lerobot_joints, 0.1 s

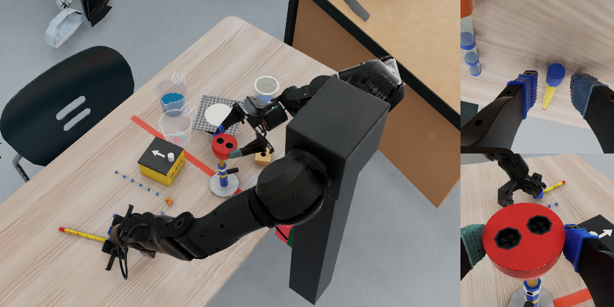R joints 24 49 -61 97 32 25 15, 261 -5 200, 33 92 -24, 94 -33 2, 62. L joints -47 -36 78 28 78 -6 -13, 384 314 16, 56 15 -81, -41 90 -12, 29. Camera -186 544 1206, 35 -44 -83, -78 -63 1
{"right_j1.pos": 23.9, "right_j2.pos": 49.0, "right_j3.pos": -60.5, "right_j4.pos": 97.5, "right_j5.pos": 31.8, "right_j6.pos": 25.0, "right_j7.pos": 14.8, "right_grip.pos": 67, "left_j1.pos": -46.5, "left_j2.pos": -35.7, "left_j3.pos": 77.6, "left_j4.pos": 28.0, "left_j5.pos": 78.2, "left_j6.pos": -6.3, "left_j7.pos": -13.3, "left_grip.pos": 31}

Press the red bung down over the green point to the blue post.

{"right_j1.pos": 24.2, "right_j2.pos": 49.8, "right_j3.pos": -60.6, "right_j4.pos": 98.6, "right_j5.pos": 32.7, "right_j6.pos": 25.2, "right_j7.pos": 12.3, "right_grip.pos": 23, "left_j1.pos": -46.5, "left_j2.pos": -35.7, "left_j3.pos": 77.6, "left_j4.pos": 28.0, "left_j5.pos": 78.2, "left_j6.pos": -6.3, "left_j7.pos": -13.3, "left_grip.pos": 0}
